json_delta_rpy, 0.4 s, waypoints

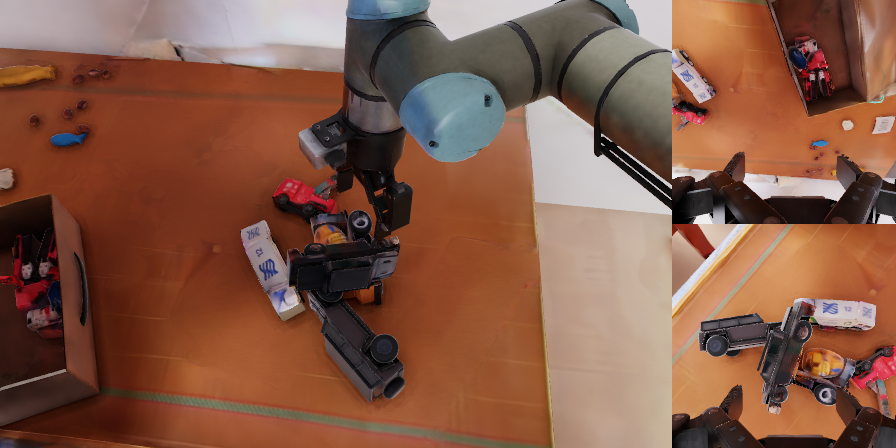R 407 -1 213, -13 10 -99, 83 55 -6, 88. L 370 441 401, 44 -1 -90, 1 100 -1, 88. Camera -7 -16 856, 52 7 -85, 4 -100 -5

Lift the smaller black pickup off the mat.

{"right": {"position": {"x": -16.4, "y": -5.2, "z": -28.7}, "rotation": {"roll": -1.9, "pitch": 7.6, "yaw": -18.5}}}
